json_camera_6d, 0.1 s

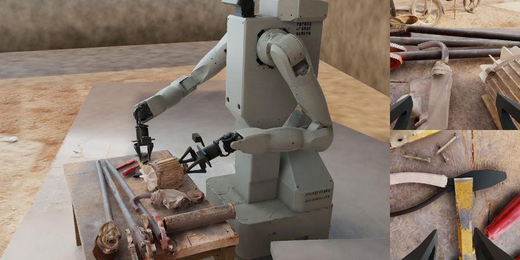R -234 134 2045, 9 100 3, -96 10 -27, 38. L -40 144 1766, -88 45 -15, -33 -33 89, 89. Camera 889, 0 -94 -34
{"right": {"position": [-0.234, 0.134, 2.045], "rotation": [0.271, 0.005, -0.963, -0.958, 0.099, -0.269], "gripper": 0.038}, "left": {"position": [-0.040, 0.144, 1.766], "rotation": [-0.346, -0.830, -0.438, -0.325, -0.332, 0.886], "gripper": 0.089}}

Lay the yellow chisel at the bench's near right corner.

{"right": {"position": [-0.239, 0.134, 2.035], "rotation": [0.304, 0.011, -0.953, -0.948, 0.109, -0.301], "gripper": 0.037}, "left": {"position": [-0.040, 0.142, 1.764], "rotation": [-0.346, -0.830, -0.438, -0.325, -0.332, 0.886], "gripper": 0.089}}
